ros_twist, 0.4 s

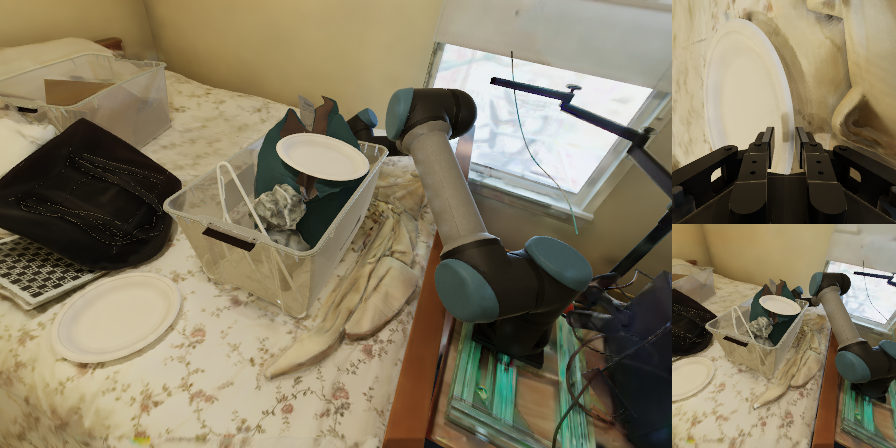R 778 -498 54, 71 9 -69, -66 -23 -71, 20. Camera 217 562 715, 29 -70 -65, -90 -44 8

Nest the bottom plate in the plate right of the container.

twist: {linear: {x: -0.030, y: -0.006, z: 0.021}, angular: {x: -0.05, y: 0.17, z: -0.02}}
gripper: {position: 0.040}
